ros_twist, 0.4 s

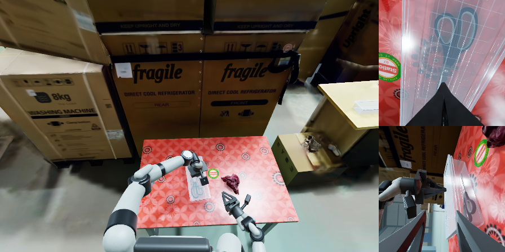R 350 -225 116, 85 53 -7, 1 -15 -99, 39. L 480 -81 91, 0 2 -100, -38 93 1, 0. Camera -103 -41 1169, 68 1 -74, 1 -100 0

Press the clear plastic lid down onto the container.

right_twist: {linear: {x: 0.000, y: 0.000, z: 0.000}, angular: {x: 0.00, y: 0.00, z: 0.00}}
right_gripper: {position: 0.041}
left_twist: {linear: {x: 0.001, y: -0.001, z: 0.001}, angular: {x: 0.00, y: 0.00, z: 0.00}}
left_gripper: {position: 0.000}
